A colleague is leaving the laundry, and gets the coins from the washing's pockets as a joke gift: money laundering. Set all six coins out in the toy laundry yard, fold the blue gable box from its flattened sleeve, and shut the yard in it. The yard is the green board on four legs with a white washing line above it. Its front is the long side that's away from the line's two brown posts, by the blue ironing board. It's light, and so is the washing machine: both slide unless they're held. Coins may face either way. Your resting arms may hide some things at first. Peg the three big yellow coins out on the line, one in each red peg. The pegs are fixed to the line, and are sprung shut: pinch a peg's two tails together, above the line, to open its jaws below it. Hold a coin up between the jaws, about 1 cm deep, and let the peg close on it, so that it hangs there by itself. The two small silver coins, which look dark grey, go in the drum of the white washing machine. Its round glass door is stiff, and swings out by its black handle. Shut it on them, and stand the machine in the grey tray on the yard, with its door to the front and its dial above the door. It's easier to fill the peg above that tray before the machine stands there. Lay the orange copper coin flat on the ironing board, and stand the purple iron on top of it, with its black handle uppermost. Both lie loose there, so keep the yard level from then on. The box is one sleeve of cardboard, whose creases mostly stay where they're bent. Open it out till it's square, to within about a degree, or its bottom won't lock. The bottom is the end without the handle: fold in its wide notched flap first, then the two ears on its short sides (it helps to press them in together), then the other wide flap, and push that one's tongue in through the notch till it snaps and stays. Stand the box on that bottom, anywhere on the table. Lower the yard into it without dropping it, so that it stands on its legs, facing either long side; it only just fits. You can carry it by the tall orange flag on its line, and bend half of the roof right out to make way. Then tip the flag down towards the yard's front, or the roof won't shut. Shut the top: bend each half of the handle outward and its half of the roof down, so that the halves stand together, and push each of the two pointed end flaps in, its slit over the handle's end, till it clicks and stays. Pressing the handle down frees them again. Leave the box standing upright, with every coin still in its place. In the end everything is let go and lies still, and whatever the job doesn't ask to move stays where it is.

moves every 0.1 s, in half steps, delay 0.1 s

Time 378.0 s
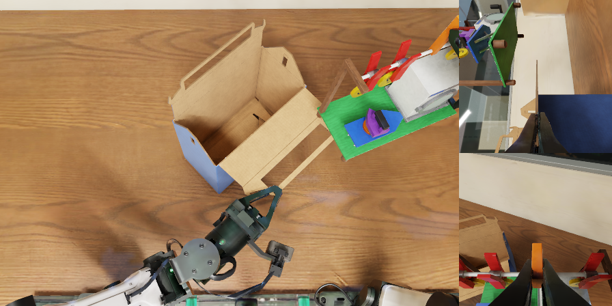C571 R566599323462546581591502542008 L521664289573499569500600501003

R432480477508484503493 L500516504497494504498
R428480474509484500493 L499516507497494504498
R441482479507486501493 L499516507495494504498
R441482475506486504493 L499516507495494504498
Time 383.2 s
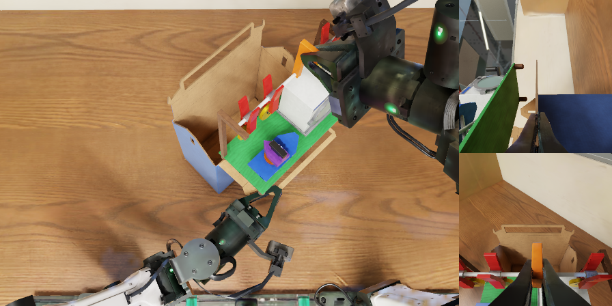C571 R522603317437548561571503571008 L521664289572499569500600501003

R466470536510504506493 L499514507497494504498
R465474539510504506493 L501514506497494504498
R465472539510504506493 L501514506495494504498
R467472538510504506493 L499514507495494504498
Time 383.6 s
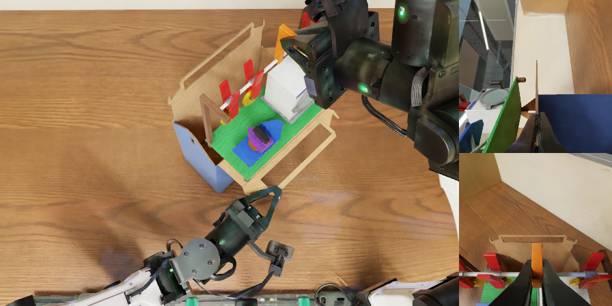C571 R516604324437548561571503571008 L521664289572499569500600501003

R470472534510502506493 L499514507497494504498
R471472532511502508493 L499514507496494502498
R471472532512502507493 L499514507497494504498
R470474530511502508493 L499514507495494504498
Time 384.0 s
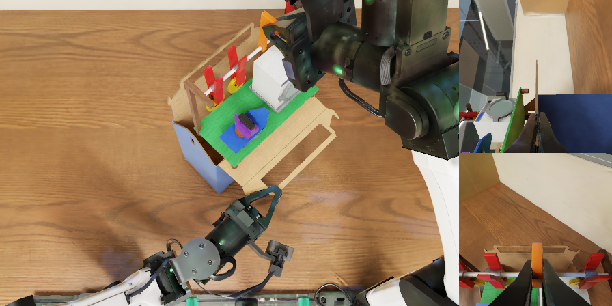C571 R510606330437549561571503570008 L521664289572499569500600501003

R473474526510502506493 L501514506495494504498
R480472518510504506493 L501514506497494504498
R486472513512504507493 L499514507496494502498
R489472510512502507493 L499514507497494504498
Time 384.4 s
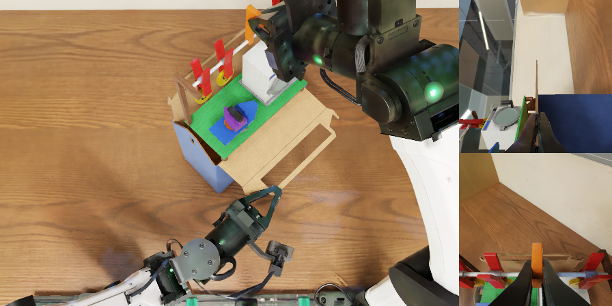C571 R506608334437549561571503570008 L521664289572499569500600501003

R491482509510502506493 L499514507495494504498
R495490503504502505493 L499514507495494504498
R497490499504502505493 L501514506497494504498
R499488498507502506493 L501514506496494502498
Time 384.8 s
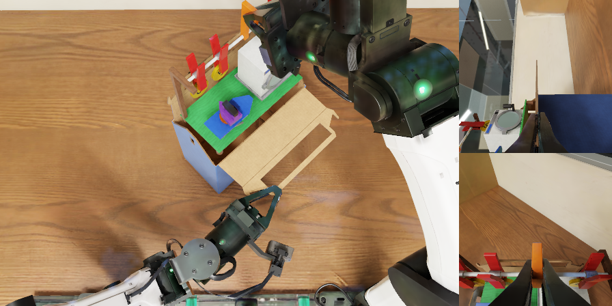C571 R505608336437547562571502570008 L521664289572499569500600501003

R500490496507502506493 L499514507497494504498
R504482489509502505493 L499514507495494504498
R507464481511502508493 L499514507495494504498
R508450480513500509493 L501514506496494502498
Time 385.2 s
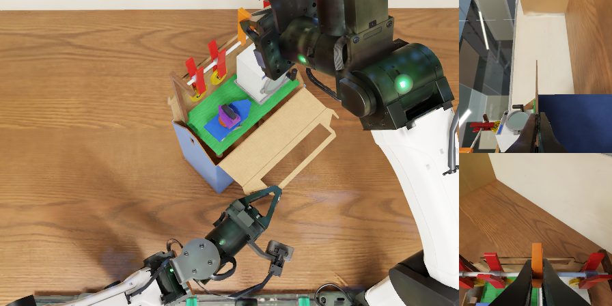C571 R504615338438550561572503570008 L521664289572499569500600501003

R508446480513500509493 L501514506496494502498
R507448481513500509493 L499514507495494504498
R506452484512500507493 L498514505495494504498
R506452484512500507493 L498512505496494502498
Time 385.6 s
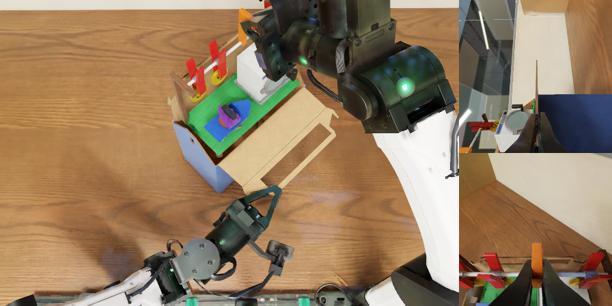C571 R504614337438550561572503570008 L521664289572499569500600501003

R506452484512500507493 L501514506496494502498
R506452484512500507493 L501514506497494504498
R506452484512500507493 L499514507495494504498
R505456487511500508493 L500514504495494504498
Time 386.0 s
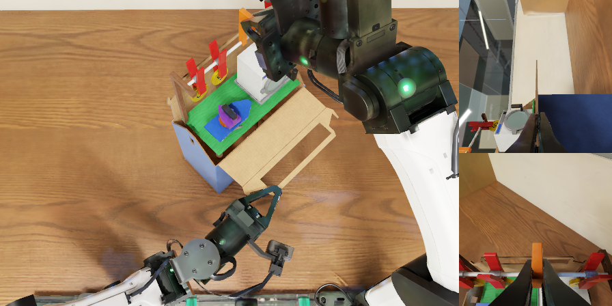C571 R504613337438549562572503570008 L521664289572499569500600501003

R502466490510500506493 L500514504496494502498
R500480496504500505493 L501512506496494502498
R497494499 L501514506495494504498
L500514504495494504498
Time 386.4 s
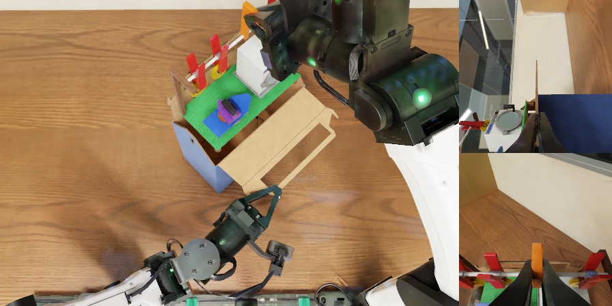C571 R505608335437544564571501570008 L521664289572499569500600501003

L500514504496494502498
L499512507496494502498
L499514507495494504498
L501514506495496504498
L500512504496496502498
L500512504496496502498
L500514504497496504498
L500514504496496502498
L502514504495496504498
L502514504495496504498
L502512504496496502498
R500512500 L500512504496496502498
R500524500 L501514506496496502498
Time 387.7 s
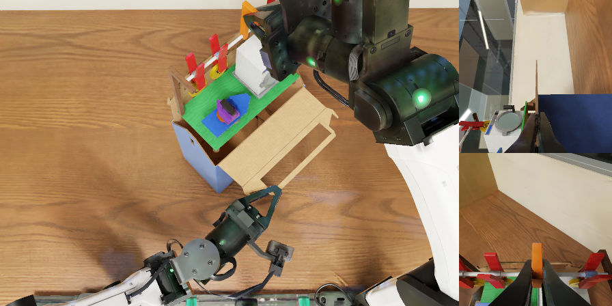C571 R505608335437543564572502570008 L521664289572499569500600501003

R501538497 L500514504497496504498
R502540495 L502514504495496504498
R504536494 L502514504495496504498
R505532491499500498493 L500512504496496502498
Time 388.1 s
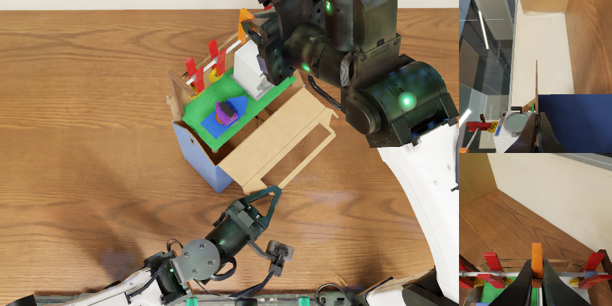C571 R504613336437543564572502570008 L521664289572499569500600501003

R505540491 L500512504496496502498
R505546491 L500514504496496502498
R504556494 L502514504496496502498
R504564494 L502514504495496504498
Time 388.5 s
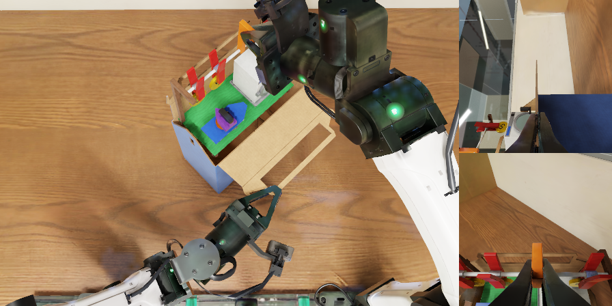C571 R504620336436543564571502570008 L521664289572499569500600501003

R504566494 L500514504495496504498
R504566494497500495493 L501512506496496502498
R505564496 L501512506496496502498
R505562496 L502514504497496504498
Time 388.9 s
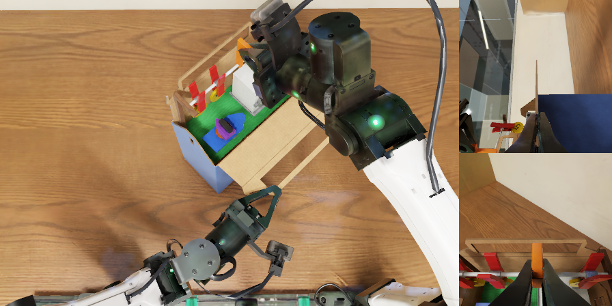C571 R504630336436544563571502570008 L521664289572499569500600501003

R506562495 L502514504496496502498
R506564495 L502514504496496502498
R506564495 L502514504495496504498
R506564495 L502514504495496504498
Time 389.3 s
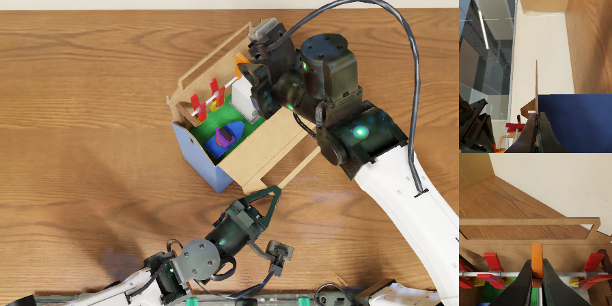C571 R504641336436544563571502570008 L521664289572499569500600501003

R506566495 L501514506496496502498
R506564495 L501512506496496502498
R506562495 L502514504495496504498
R506556495 L502514504495496504498
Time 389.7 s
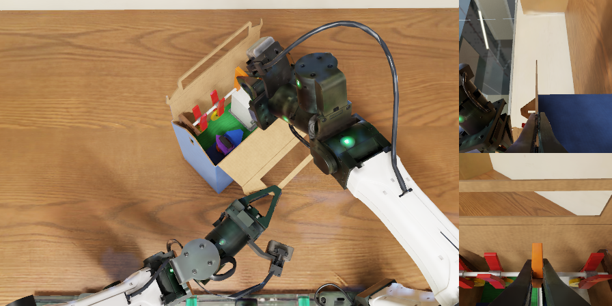C571 R503651336436544563571502570008 L521664289572499569500600501003

R506540495 L502512504496496502498
R507534497 L501512506496496502498
R506532499 L501514506496496502498
R506526499 L502514504495496503498
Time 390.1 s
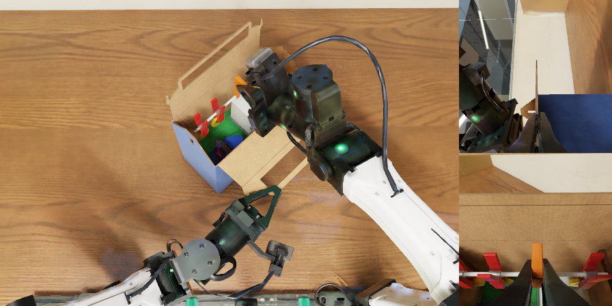C571 R503657335436544563571502571008 L521664289572499569500600501003

R508530498 L502514504495496504498
R506530499 L502514504496496502498
R506532499 L502512504496496502498
R506534499497502495493 L500514504495496504498
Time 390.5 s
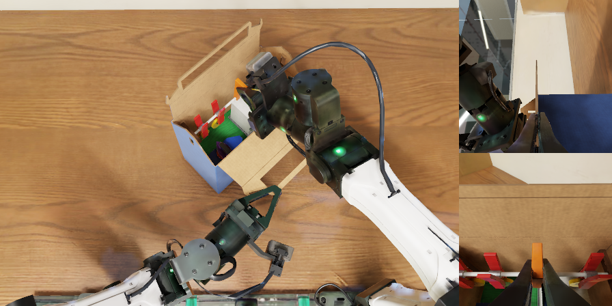C571 R503659335436543563571502571008 L521664289572499569500600501003

R506536499497502495493 L501514506495496504498
R504538500497502495493 L501512506496496502498
R504534500497502495493 L502512504496496502498
R505530502495502494493 L502514504496496502498
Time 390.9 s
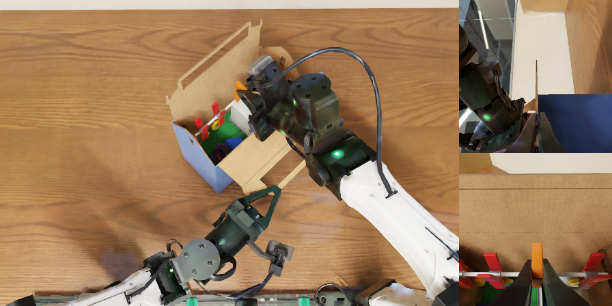C571 R503661335436542564571502571008 L521664289572500569500600501003

R505528502495502494493 L502514504496496502498
R505526502497502495493 L503514505495496504498
R505526502497502495493 L501514506495496504498
R505526502495502494493 L501512506496496502498
R505526502495502494493 L502512504
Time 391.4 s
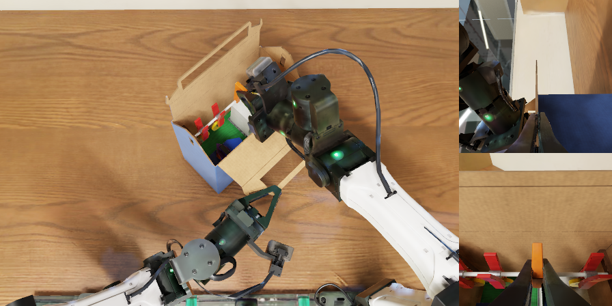C571 R503661335435542564571502571008 L521664289572500569500600501003

R505526502496502495493 L504514503496496502498
R505526502495502494493 L502514504496496502498
R505526502495502494493 L500514504495496504498
R505526502496502495493 L500514504495496504498
R505526502497502495493 L502512504496496502498
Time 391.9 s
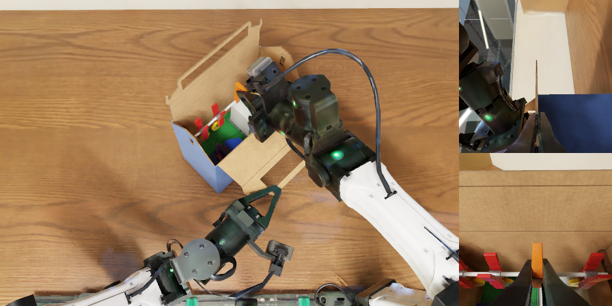C571 R503661335436542564571502571008 L521665289572500570500600501003

R505526502495502494493 L502512504
R505526502495502494493 L503514505496496502498
R505524502495502494493 L501514506496496502498
R505524502495502494493 L501514506495496504498
R505524502496502495493 L502514504495496503498
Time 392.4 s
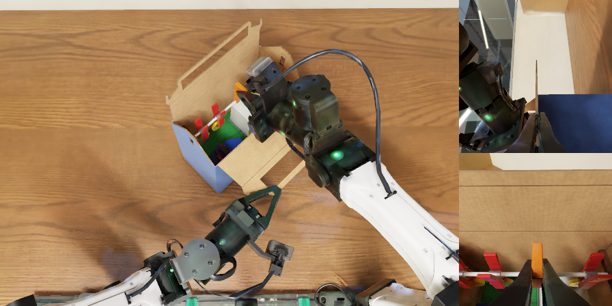C571 R503661335435542564571502571008 L521665289572500570500600501003

R505524502495502494493 L504512503
R505524502495502494493 L502512504
R505524502496502495493 L500512504496496502498
R505524502496502495493 L500512504496496502498
R505524502495502494493 L502512504496496502498
R505524502495502494493 L502512504496496502498
R505524502497502495493 L500514504496496502498
R505524502497502495493 L500512504496496502498
R505526502495502494493 L500514504495496503498
R505530502495502494493 L502514504495496503498
R505536502495502494493 L502512504496496502498
R505540502495502494493 L500512504496496502498
R505546502495502494493 L500512504496496502498
R505542502495502494493 L500512504496496502498
R505540502495502494493 L502512504496496502498
R505538502495502494493 L502514504495496503498
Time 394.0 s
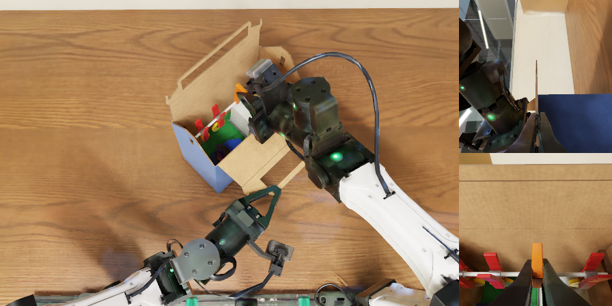C571 R504662335435542564571502571008 L521665289572500570500600501003

R505538502495502494493 L500514504496496502498
R505538502494502492493 L501512506496496502498
R505538502494502492493 L500514504495496503498
R505538502494502492493 L502512504496496502498
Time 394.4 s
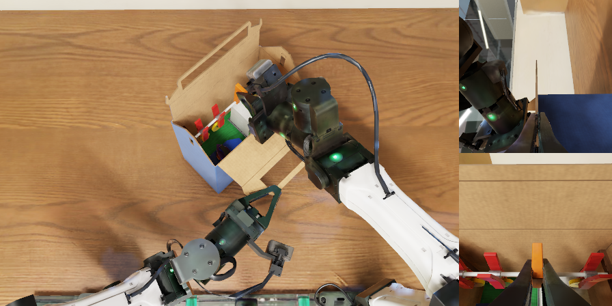C571 R503662335435541564571501571008 L521665289572500570500600501003

R505538502494502492493 L502512504
R506538504494502492493 L502514504496496502498
R506538504494502492493 L500514504495496503498
R505536502493502494493 L500514504495496504498
R505536502493502494493 L500512504496496502498
R505536502493500494493 L502512504
R505536502493502494493 L502512504496496502498
R505536502492502493493 L502512504496496502498
R505536502492502493493 L501512506496496502498
R505536502493502494493 L501514506496496502498
R505536502493502494493 L502514504496496502498
R505536502492502493493 L502514504495496503498
R505536502492502493493 L502514504495496504498
R505536502493502494493 L500512504496496502498
R505536502493502494493 L500512504496496502498
R505536502492502493493 L500512504496496502498
R505536502492502493493 L502512504496496502498
R505536502493502494493 L502512504496496502498
R504530500493502494523 L500512504495496503498
R503524501492502493523 L501512506495496503498
R503520501492502493516 L500512504496496502498
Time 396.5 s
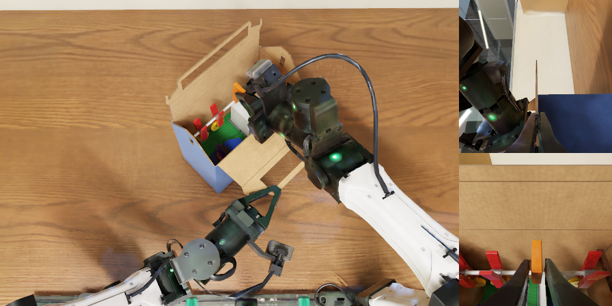C571 R503662335435541564571501571021 L521665289572500570500600501003

R500512500492500493500 L502512504
R502488499495500494500 L502512504
R504466498495502494500 L502512504496496502498
R496456506490502487500 L502512504496496502498
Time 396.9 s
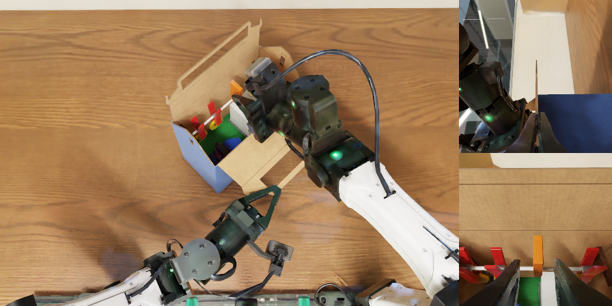C571 R503661335436543563571502571030 L521665289572500570500600501003

R488450517484500481500 L502512504496496502498
R485468525486500480500 L501512506496496502498
R484504527486502480500 L501512506496496502498
R491538522483502477500 L500512504496496502498
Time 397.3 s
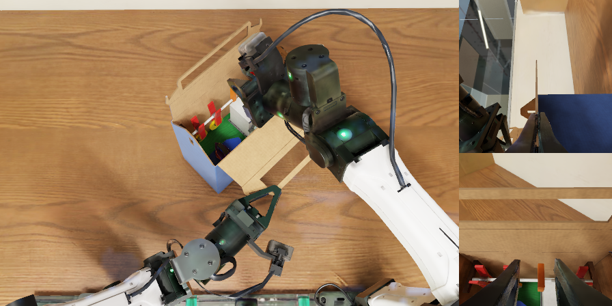C571 R501648336437549560570502571030 L521665289572500570500600501003

R492540521483502477500 L502512504496496502498
R492532521485500478500 L500512504496496502498
R492528520486500480500 L500512504496496502498
R496530515488500484500 L500512504496496502498
